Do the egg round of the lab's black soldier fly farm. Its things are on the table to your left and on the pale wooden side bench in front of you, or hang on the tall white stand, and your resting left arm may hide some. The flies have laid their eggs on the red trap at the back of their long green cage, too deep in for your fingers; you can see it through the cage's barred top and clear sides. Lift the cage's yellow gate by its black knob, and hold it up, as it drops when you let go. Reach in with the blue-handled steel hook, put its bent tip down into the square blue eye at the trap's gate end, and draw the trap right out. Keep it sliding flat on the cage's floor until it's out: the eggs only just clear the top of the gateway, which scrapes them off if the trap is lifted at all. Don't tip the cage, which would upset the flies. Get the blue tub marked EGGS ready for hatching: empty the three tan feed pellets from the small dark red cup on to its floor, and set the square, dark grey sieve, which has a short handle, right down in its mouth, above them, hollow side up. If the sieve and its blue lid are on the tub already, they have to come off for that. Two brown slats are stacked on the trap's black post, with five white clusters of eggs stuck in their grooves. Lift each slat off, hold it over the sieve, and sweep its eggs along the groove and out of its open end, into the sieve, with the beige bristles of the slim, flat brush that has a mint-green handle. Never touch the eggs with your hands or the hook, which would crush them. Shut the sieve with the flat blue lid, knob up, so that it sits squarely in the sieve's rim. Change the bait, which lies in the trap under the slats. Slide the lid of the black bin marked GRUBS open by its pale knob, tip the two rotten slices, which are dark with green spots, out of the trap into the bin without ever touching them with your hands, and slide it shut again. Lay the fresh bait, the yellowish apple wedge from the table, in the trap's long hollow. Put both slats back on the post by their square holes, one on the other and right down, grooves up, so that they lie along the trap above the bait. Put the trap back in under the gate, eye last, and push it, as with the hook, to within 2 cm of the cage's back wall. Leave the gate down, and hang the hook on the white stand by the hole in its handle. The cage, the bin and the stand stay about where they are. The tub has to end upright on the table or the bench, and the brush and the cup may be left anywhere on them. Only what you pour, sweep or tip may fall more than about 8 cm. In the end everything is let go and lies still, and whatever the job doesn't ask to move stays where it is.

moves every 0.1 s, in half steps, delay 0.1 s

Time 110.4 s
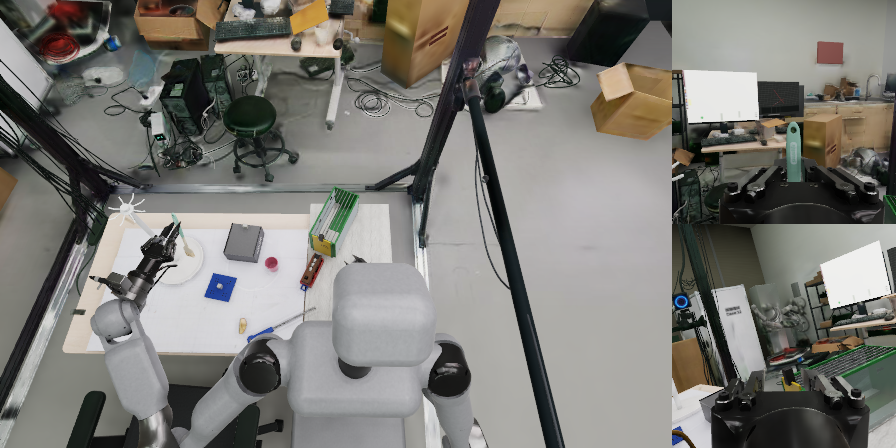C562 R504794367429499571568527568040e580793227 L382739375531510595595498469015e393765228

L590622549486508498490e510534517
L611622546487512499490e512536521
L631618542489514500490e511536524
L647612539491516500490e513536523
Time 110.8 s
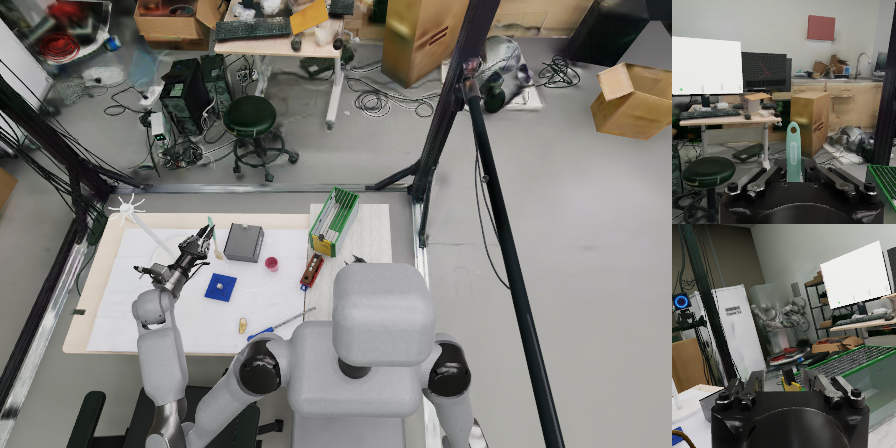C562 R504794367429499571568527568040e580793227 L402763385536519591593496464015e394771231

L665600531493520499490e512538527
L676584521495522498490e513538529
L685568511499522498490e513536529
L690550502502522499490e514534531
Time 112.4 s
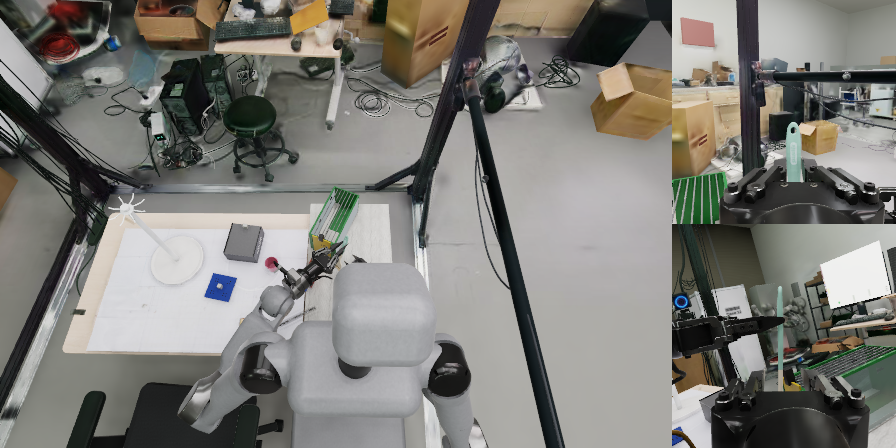C562 R504794367429499571568527568040e580793227 L503780376572510569569500428015e401789250

hold
hold
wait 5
R494500507500500500491
R486498513500500500491
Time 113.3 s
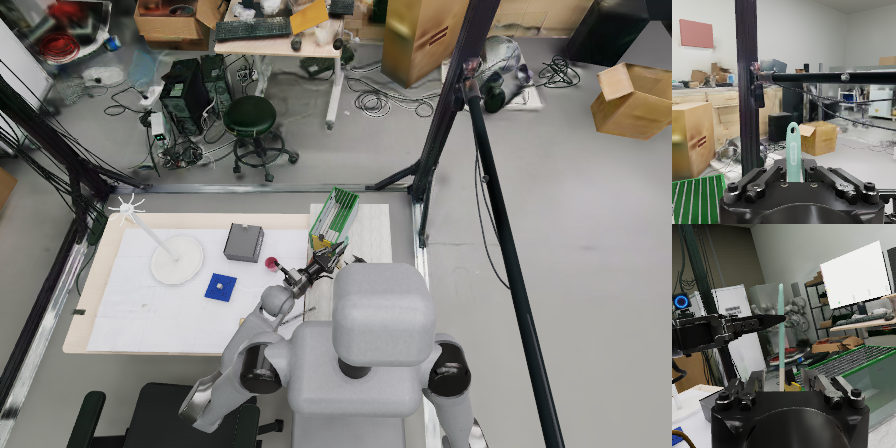C562 R504793368429499571568527568038e580793228 L504780376572509569569500427015e401789250

R479498521500500500493
R476498524e521514537
R479498522e528512538
R483502512
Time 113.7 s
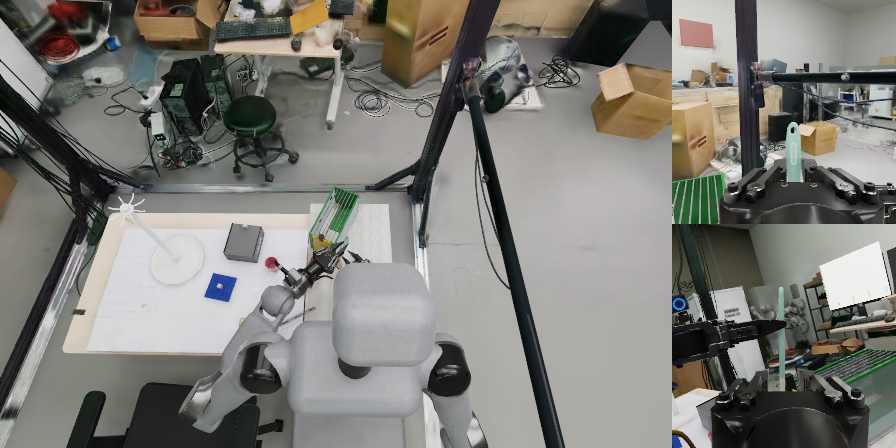C562 R500792372430498571568526568031e581796232 L504780376572509569569500427015e401789250

R487504510
R488504512
R488502512e516504521
R489504509e521502521
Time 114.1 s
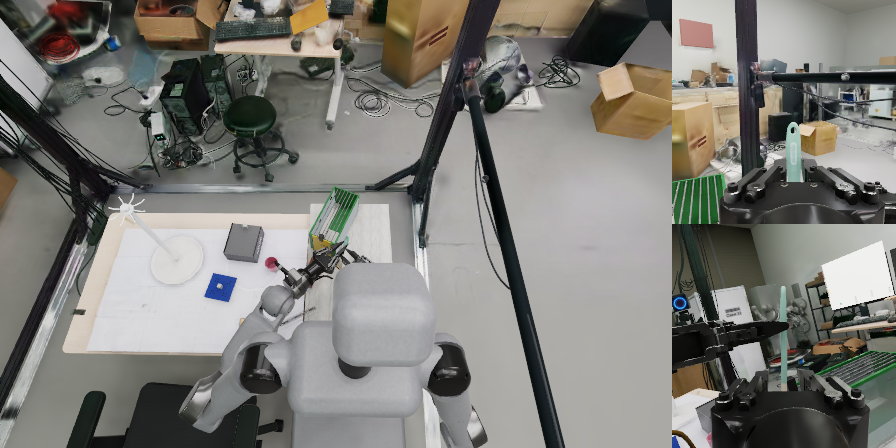C562 R498792375430499571568527568031e582798236 L504780376572509569569500427015e401789250

R494504505
R494504505
R493504508
R494506505499500498469
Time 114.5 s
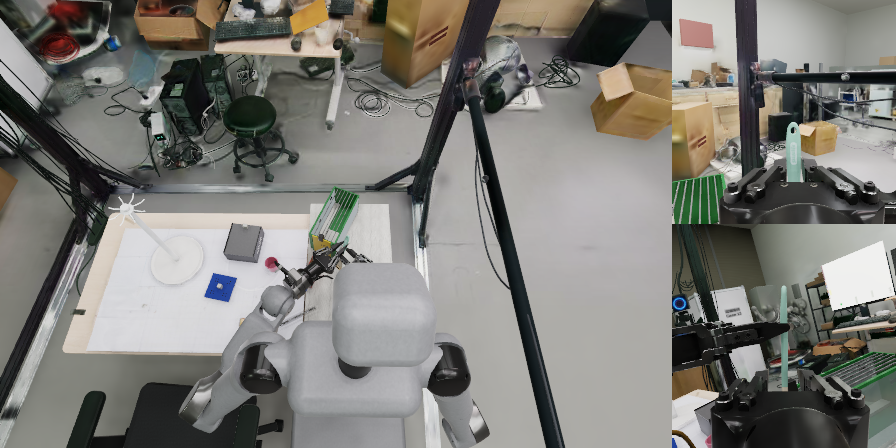C562 R496792376429499571568527568031e584798239 L504780376572509569569500427015e401789250

R498504501499502498469e511498506
R500504500500502500480e512496503
R499500498500500500495
R499500498500498500495
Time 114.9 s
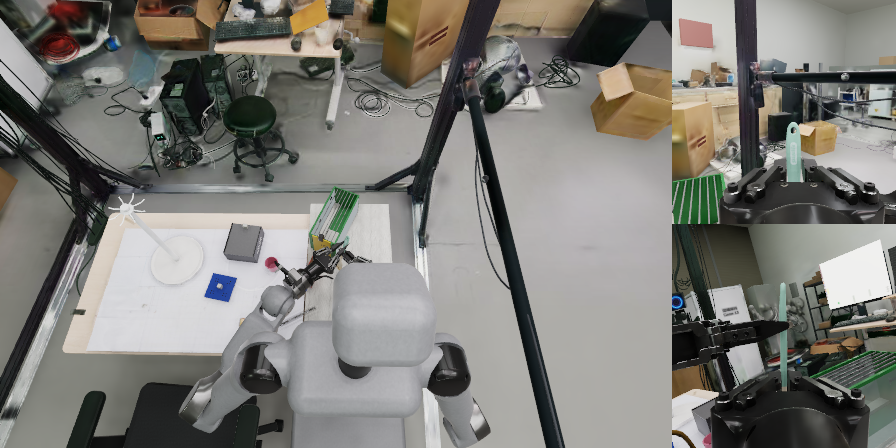C562 R496792376430499572569527568006e585798240 L504780376572509568569500427015e401789250

R499500498500498500495
hold
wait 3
L498500501500500500516
L498500501500500500516
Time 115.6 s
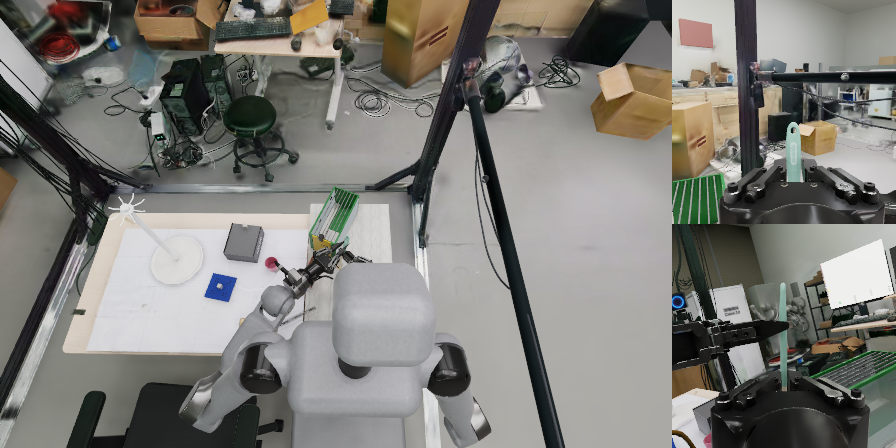C562 R496792376430499571568527568006e585798240 L504780376572509568569500427016e401789250

L498500501500500500514
L499500498500500500505
hold
hold
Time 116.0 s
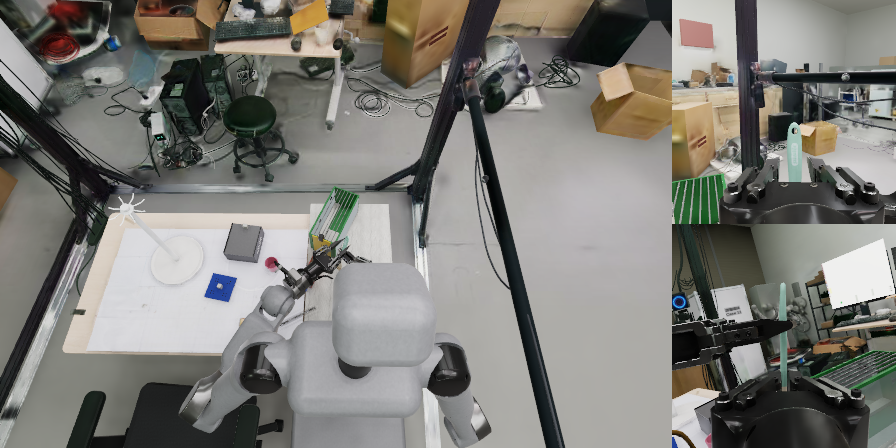C562 R496792376429499571568527568006e585798240 L504780376572509569569500428030e401789250

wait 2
L495498494500500500518
L488498488500500500518
L483498481500500500513
L482498480
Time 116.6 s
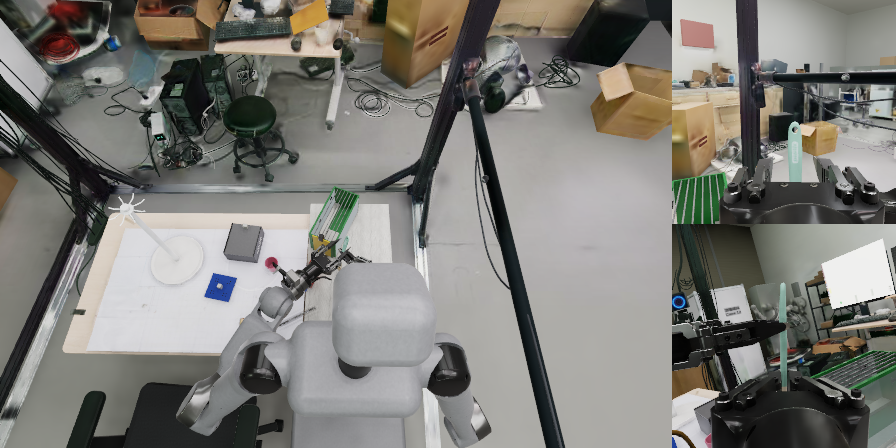C562 R496792376429499571568527568006e585798240 L501779375572509569569500428047e400787248

L483498481
L486498484
L490498487
L494498492
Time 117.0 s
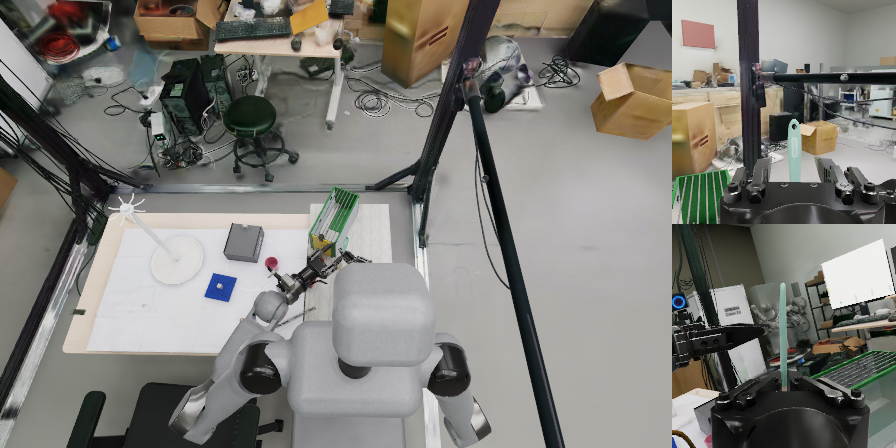C562 R496792376429499571568527568006e585798240 L498779372572509569569500428047e398783243

L494498492
L493498490
L493500490
L494500492
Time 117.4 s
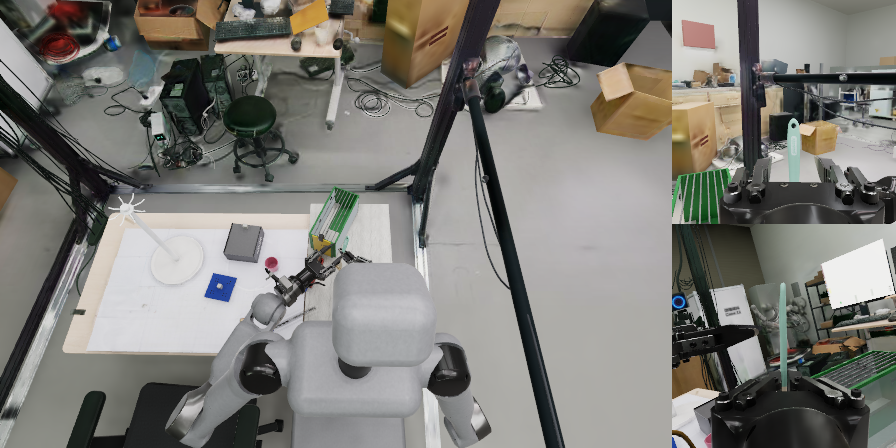C562 R496792376429499571568527568006e585798240 L497779370572509569569500428047e397781241

L496498495
hold
hold
hold
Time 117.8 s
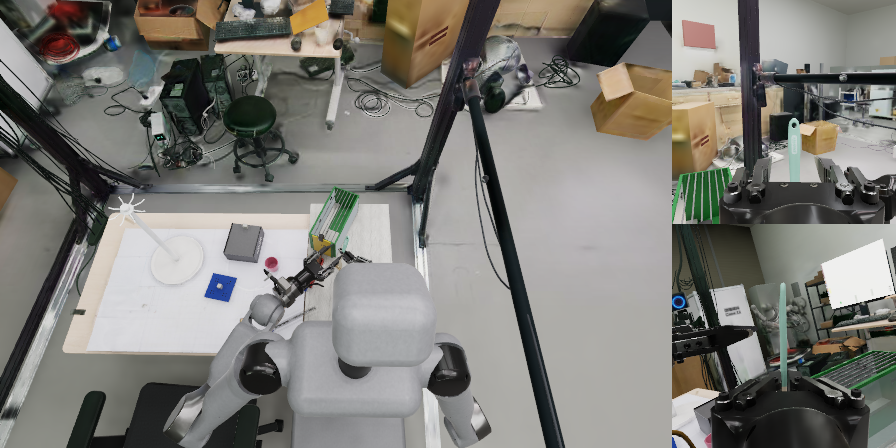C562 R496792376429499571568527568006e585798240 L496779370572509569569500428047e399780238

hold
L491516500496496502500e512502483
L462558498488484508500e542504443
L418614489474468516500e580496396
L380656469462456522500e608478365
L359670441457452526500e618458363
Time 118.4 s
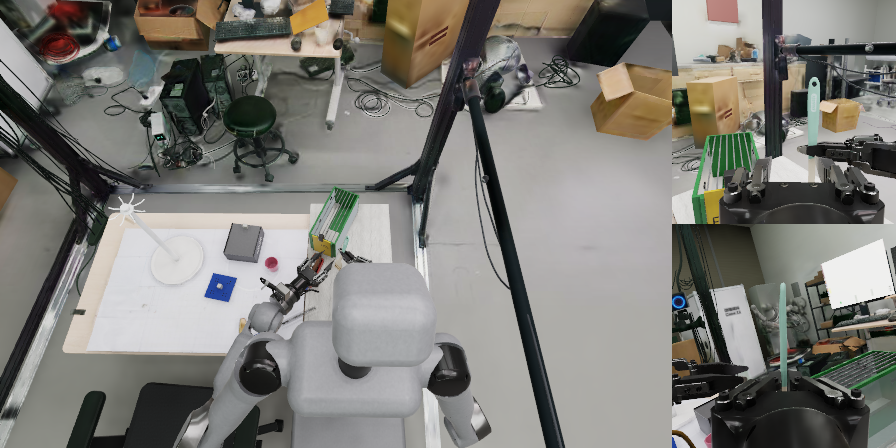C562 R496792376429499571568527568006e585798240 L482799367556528578582498442047e410778225

L366652422459458525500e608446385
L407602435471472518500e574456427
L459540468487488506500e532480470
L490508492
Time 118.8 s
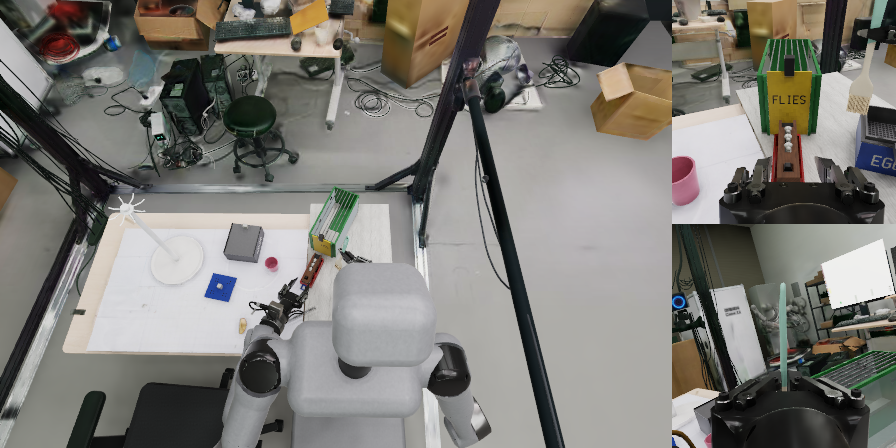C562 R496792376429499571568527568006e585798240 L463820356535550579592499460047e425772208

hold
hold
hold
R503500488501502497495 L502508505
R507498477 L503514512
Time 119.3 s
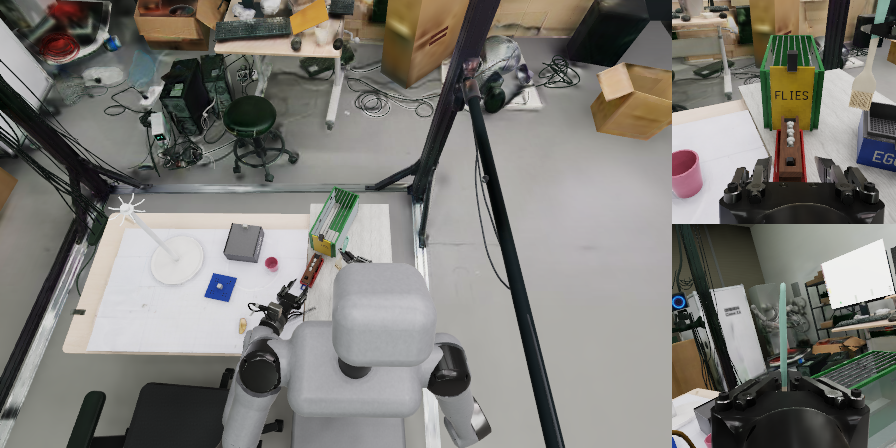C562 R496792376430499571569526568006e586797238 L463820356535550579592499460047e425772208

R512494455505500496495 L507530521500502500500
R518490443506502495495 L508542527e477532537
R519492436506502495495 L509544529e473530538
R519492436506502495495 L512538526
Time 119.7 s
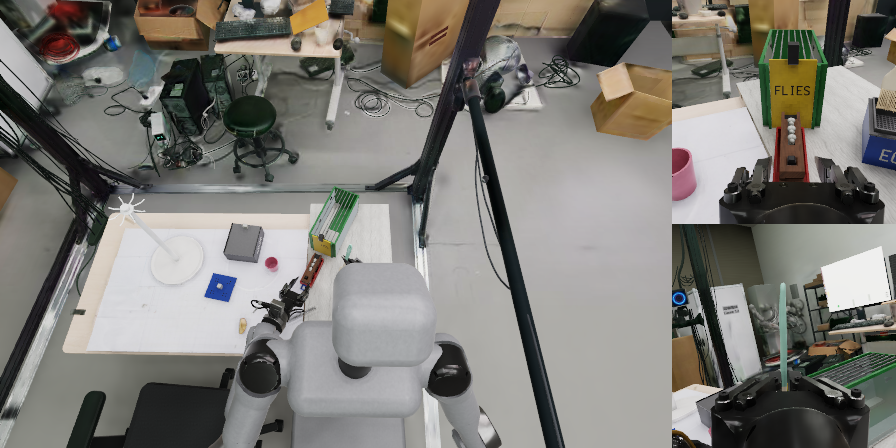C562 R500791365431499572570521568006e590790229 L465827360535550579592499460047e424777213

R521494435504502494495 L510528522
R519492436504502494495 L506522519
R514492450505502496495 L504516514
R511494462 L501512508
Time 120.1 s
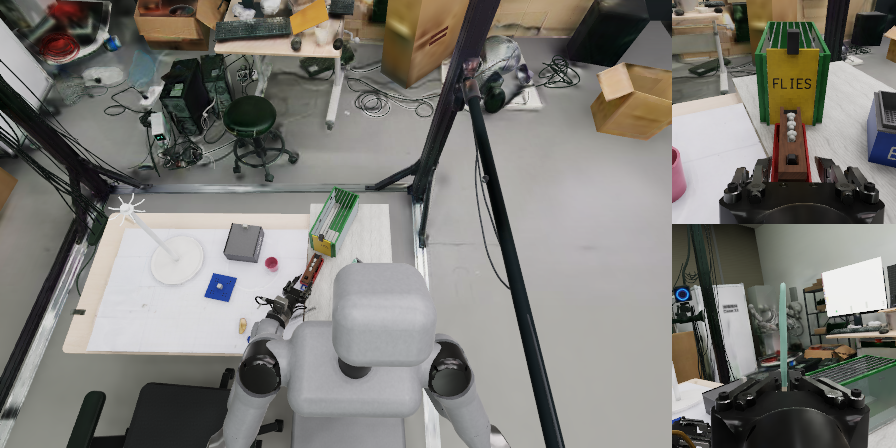C562 R504790354432499573572515567006e594780219 L467831364536550579591499459047e422781217

R506498480 L500508504499500503471e491502509
R501498493 L499504503501500502471e490500507
L503502501500502500479
L500502500500502500489
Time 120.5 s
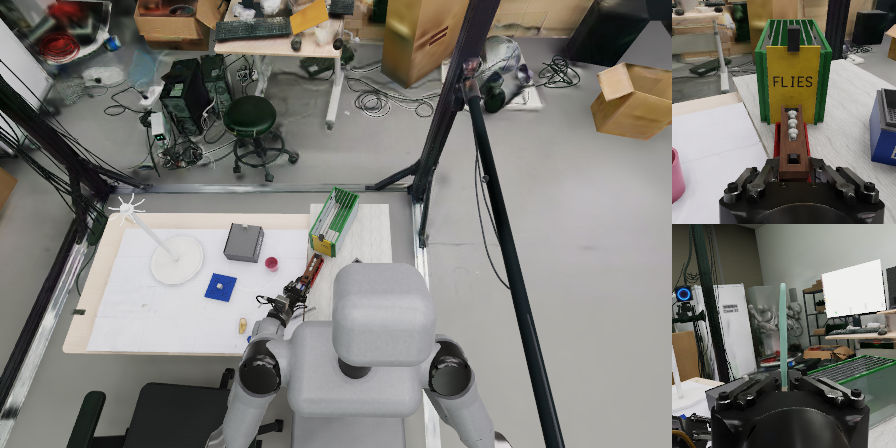C562 R504789352432499573572515567006e595776216 L467831365536550579591499459030e421781218

L500502500500500500489
L500502500500500500489
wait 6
L500496500
L500490500
L500476500
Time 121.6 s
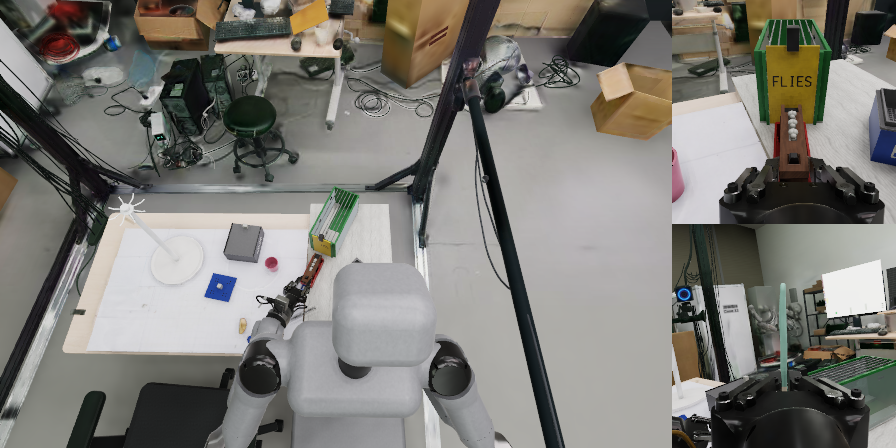C562 R504789351432499573572515567006e595776216 L467831364536550579591499459030e421781218

L498462501
L500460500
L499466498
L499472498
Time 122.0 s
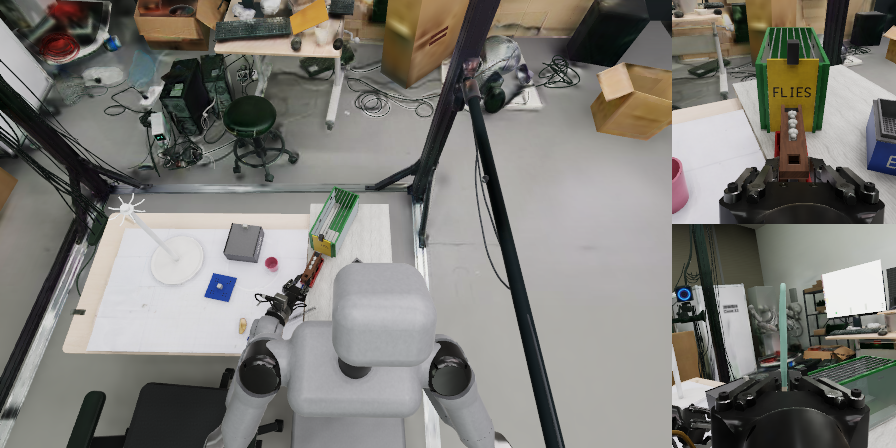C562 R504789351432499573572515567006e595776216 L467825364536550579591499459030e420780217

L499480498
L498484496e485490500
L498486495e482488499
L498486495
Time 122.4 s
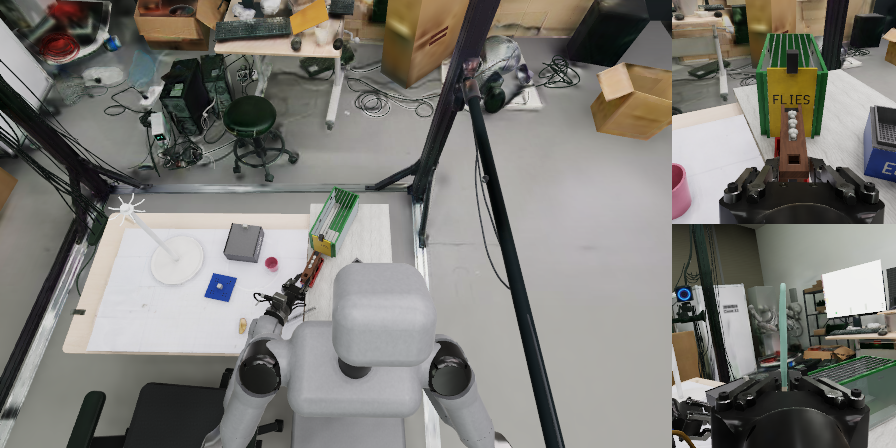C562 R504789351432499573572515567006e595776216 L466823364536550579591499459030e419779217

L498484495
L496484495
L497488497
L497492499
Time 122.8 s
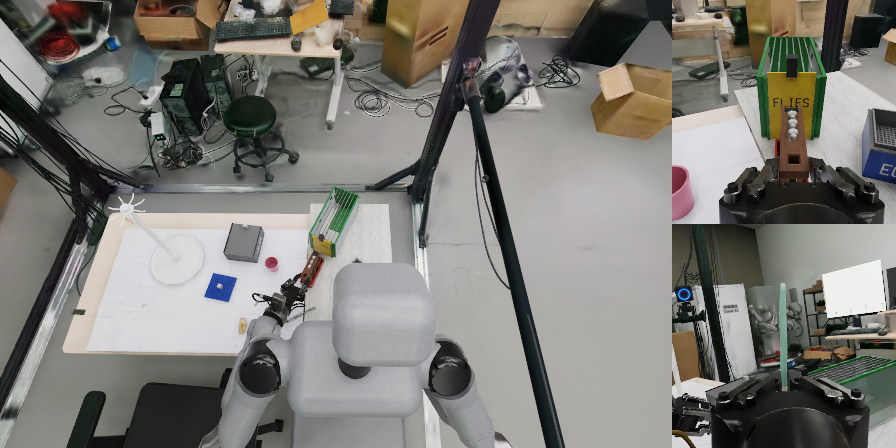C562 R504789351432499573572515567006e595776216 L466820363536550579591499459030e418777216

L499496498e487494501
Le488494503
hold
L502496499
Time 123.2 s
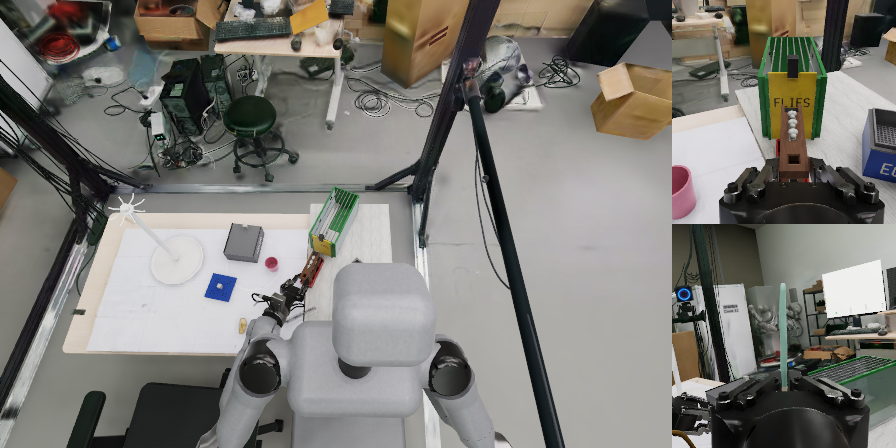C562 R504789351432499573572515567006e595776216 L466820363536550579591499459030e416777216

hold
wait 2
L509500496500504500490
L520500491498510501490
L539502480498522501490
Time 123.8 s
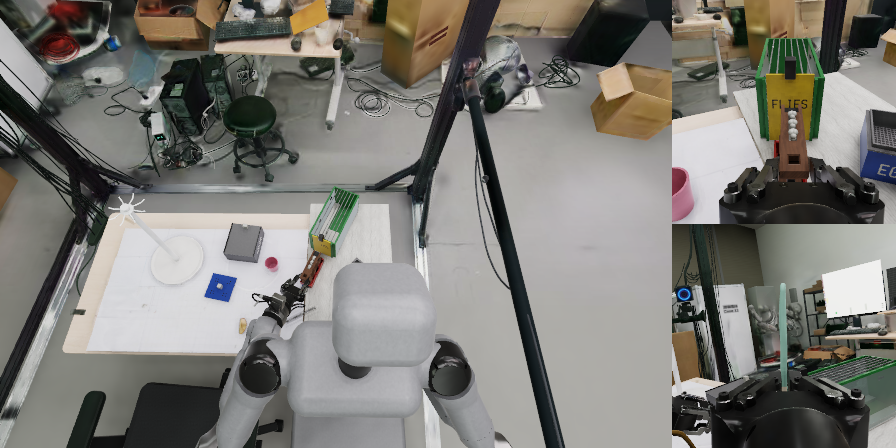C562 R504789351432499573572515567006e595776216 L468820362538550577590499456030e414776217

L552502474499528503490
L553504472499530503490
L555506471498530501490e443486535
L551506472499530503490e444488541
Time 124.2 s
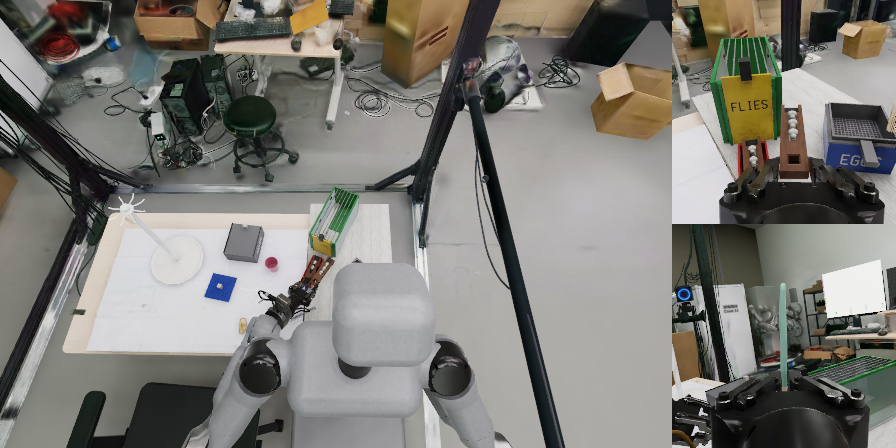C562 R504789351432499573572515567006e595776216 L478820356553551568579499439030e407774221

L549506473499528503490
L532504483498518501490
L525506487498514501490
L523506487498514501490
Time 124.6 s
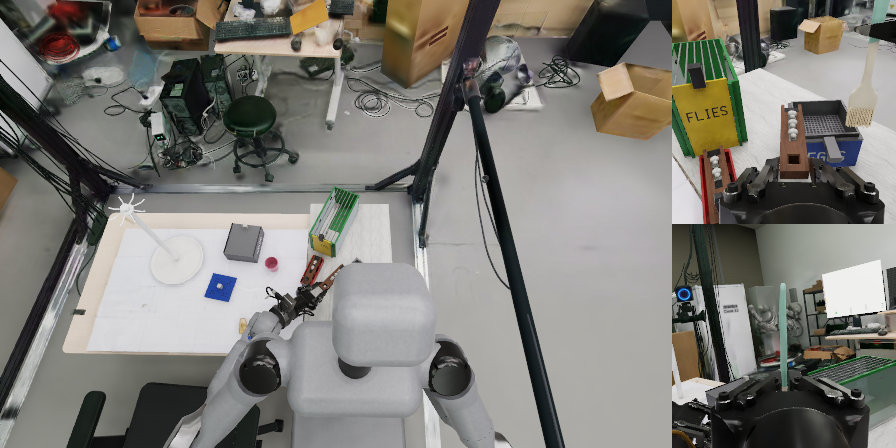C562 R504789351432499573572515567006e595776216 L486820352562552559569499428030e399773227

L521506488499514503490
L517504490499510503490e477496526
L514504492498508501490e478494523
L508504494
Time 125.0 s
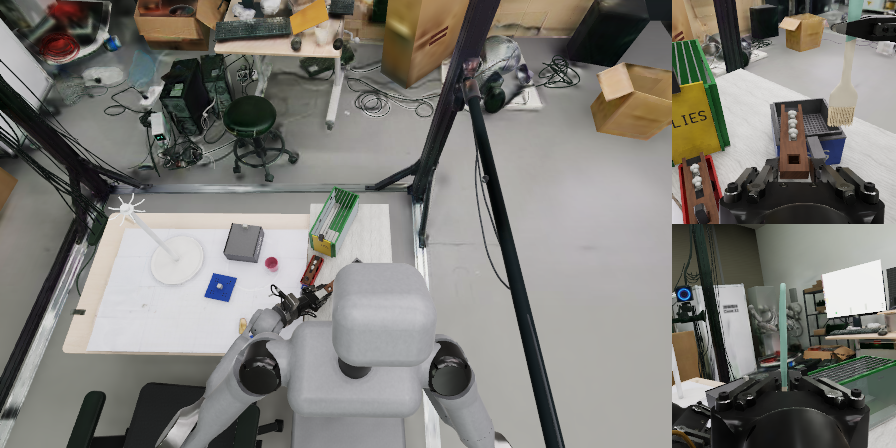C562 R504789351432499573572515567006e595776216 L490821349566553553563499423030e396773231

L507504497500506500490
L509504496501506502490
L509504496501506502490
L510504493498506501490
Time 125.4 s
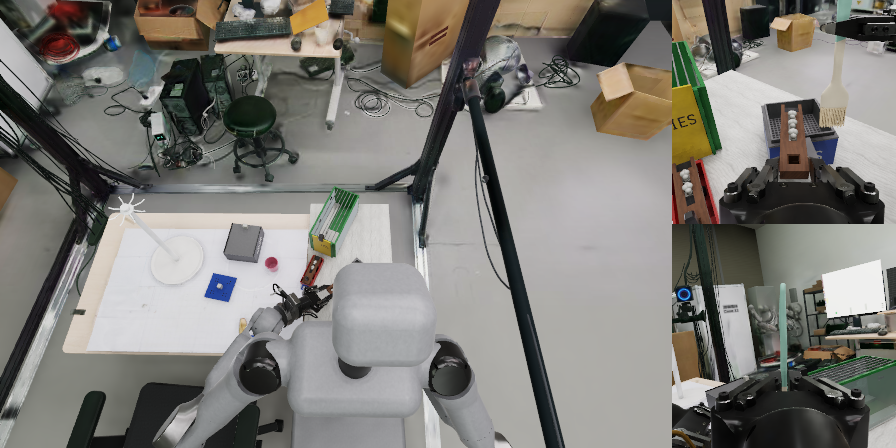C562 R504789351432499573572515567006e595776216 L492821348568553551560499420030e394773233

L506502495
Le486494513
Le487494510
hold
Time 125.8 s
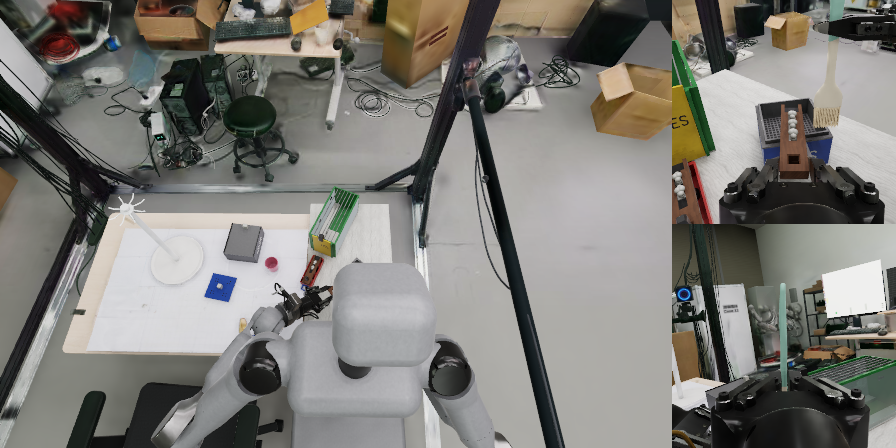C562 R504789351432499573572515567006e595776216 L493821348569553550559499419030e393772235

hold
hold
R489500500501496497495
R479498503499490498495
R461494507500480500495
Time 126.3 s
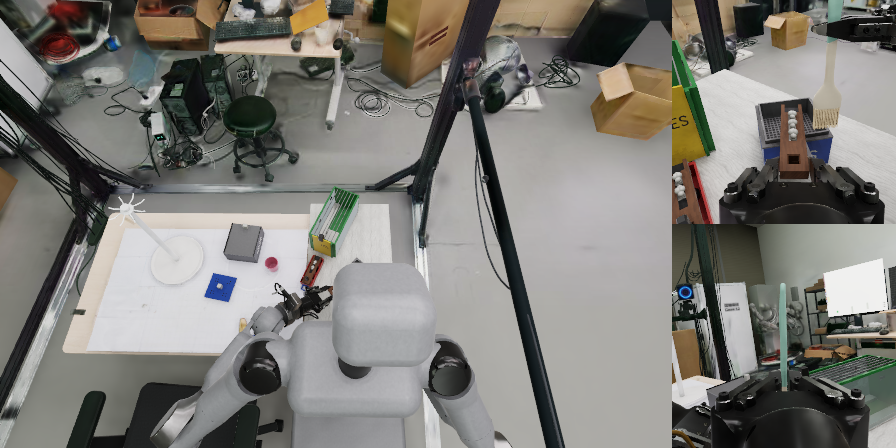C562 R502790351430500571570515569006e595778219 L493821348569553550559499419030e393772235

R451494509500476500495
R461502515502480499495
R471506519503486501495
R484516518500492500495
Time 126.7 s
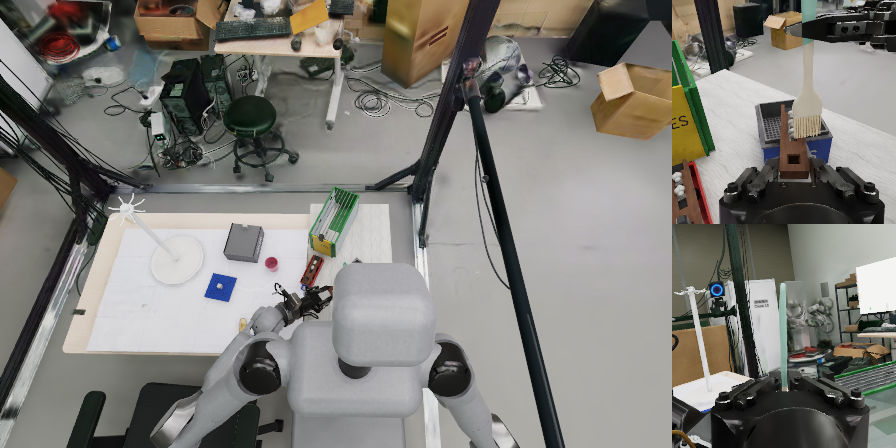C562 R495789354420499561560514579006e597785228 L493821348569553549559499419030e393772235

R491518513
R503514512
R512510512500506500495
R521508517500510500495
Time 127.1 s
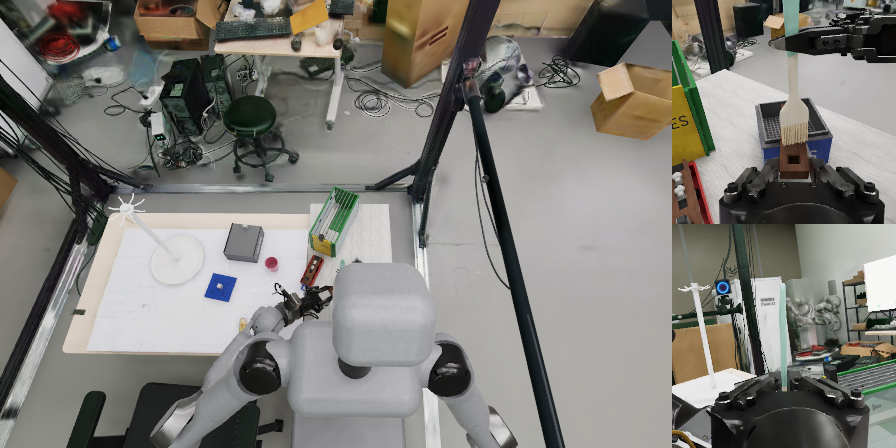C562 R495791357421499561560514579006e596787231 L493821348569553549559499419030e393772235

R523506516498512501495
R526504519500512500495
R523504516500512500495
R525504517500512500495
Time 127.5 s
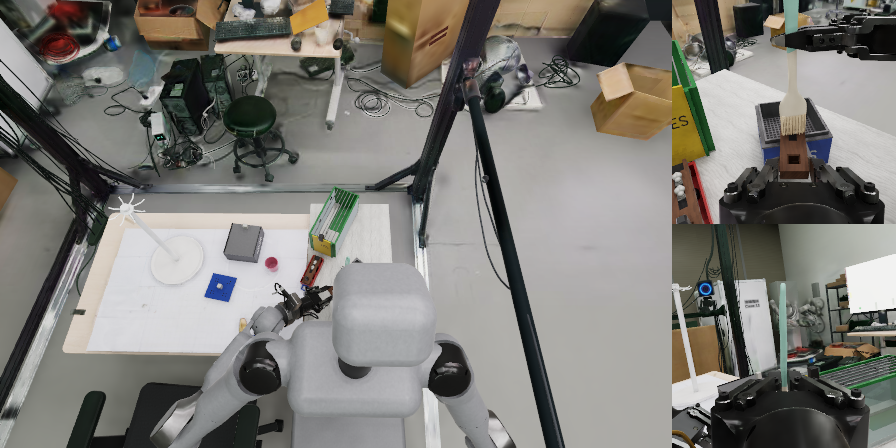C562 R499792360426499567566515574006e595787229 L493821348569553549559499419030e393772235

R525504517498512501495
R526504519499512498495
R523502518499512498495
R525502517500510500495
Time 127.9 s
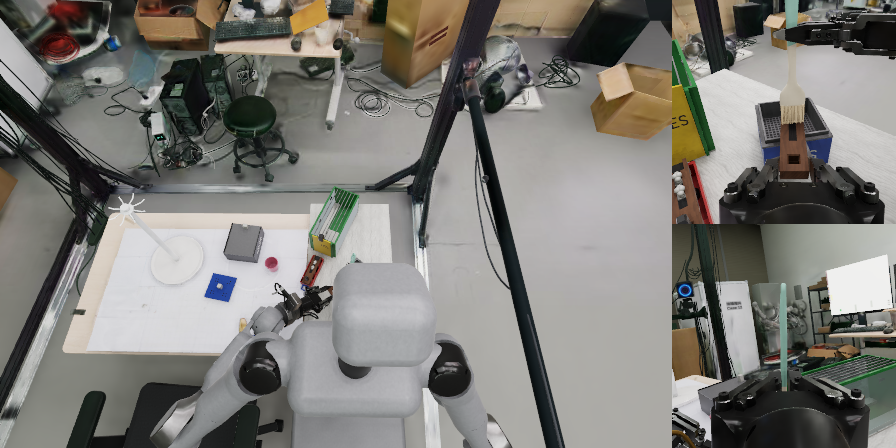C562 R504793363431500573572515568006e593787227 L493821348569553549559499419030e393772235

R525504517500510500495
R526504519500512500495
R525504517498512501495
R525504517498510501495
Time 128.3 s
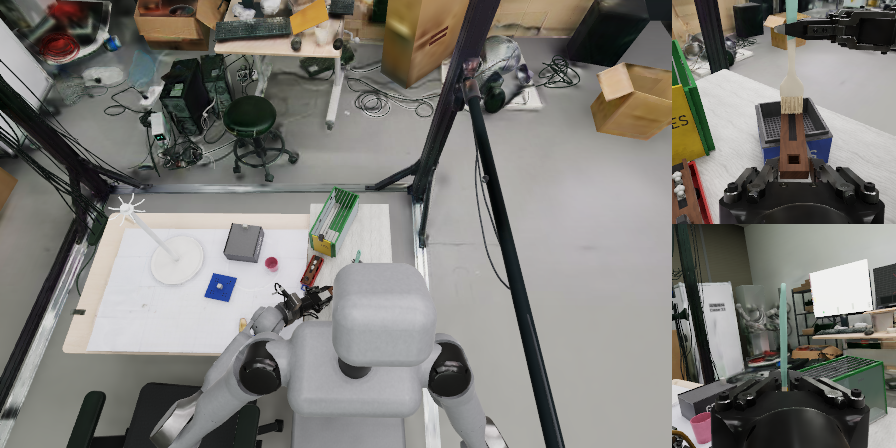C562 R508793366437500578577515562006e591787225 L493821348569553549559499419030e393772235

R525504517499510498495
R519504513499508498495
R515504509500506500495
R510492507
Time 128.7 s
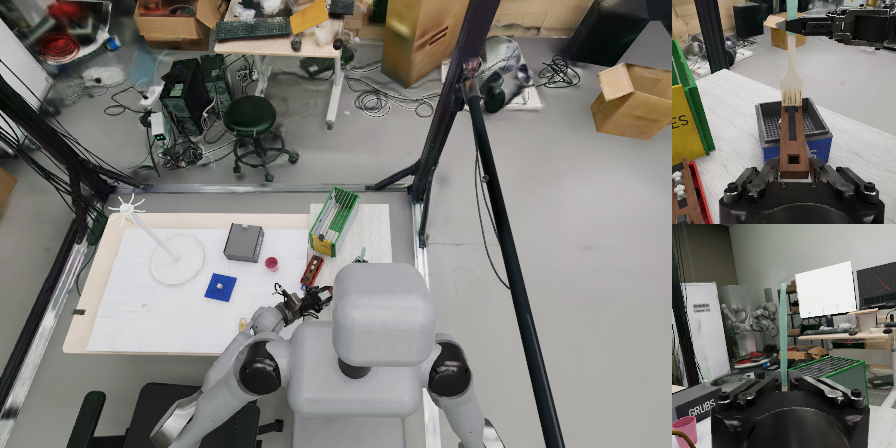C562 R512793369441500581580515558006e590787225 L493821348569553549559499419030e393772235

R506482504
R503472503500502500495
R503470503
R503480501
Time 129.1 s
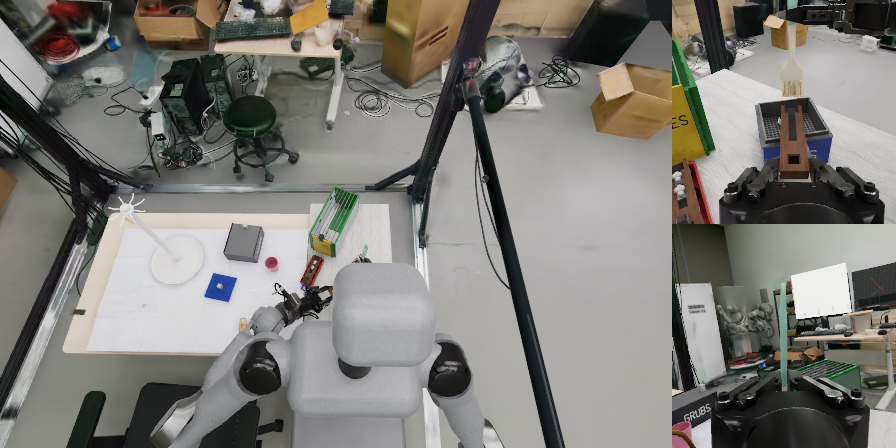C562 R513789370442501582581515557006e589787224 L493821348569553549559499419030e393772235

R503492501
hold
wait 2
L490498492
L478496486
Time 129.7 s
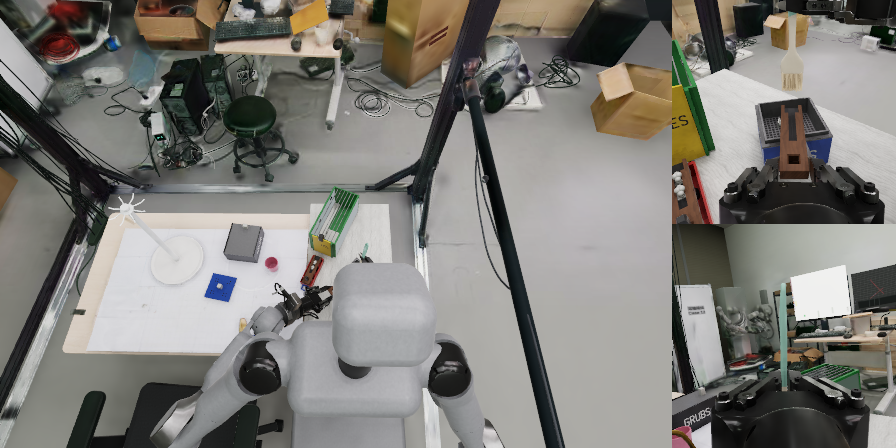C562 R513788370442500582581515557006e590787224 L492821348569553550559499419030e392770234

L460496474
L447492469
R495500489 L436496476498498501490
R487500477500496500495 L431500489500494500490
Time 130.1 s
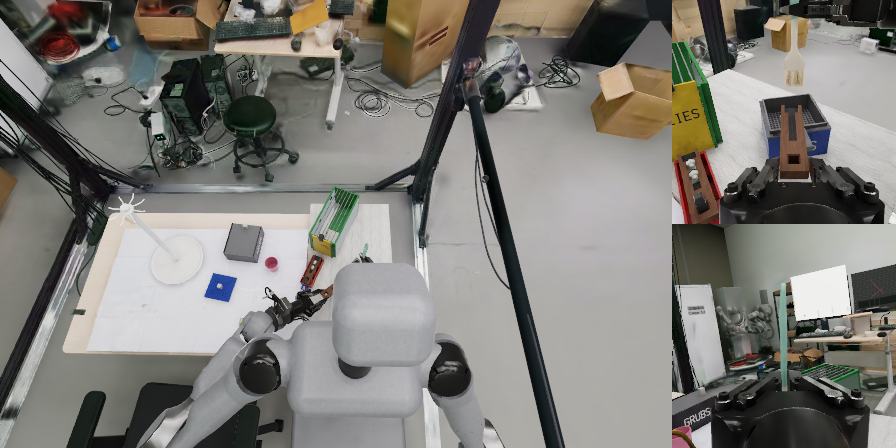C562 R514788369443501582581514557006e590786223 L483818343569552550559499419030e390761228

R477498458501490502495 L428506500501492502490
R472496447501488502495 L425508503498492501490
R468498440500488500495 L426506505498492501490
R468496440500488500495 L422506507498490501490
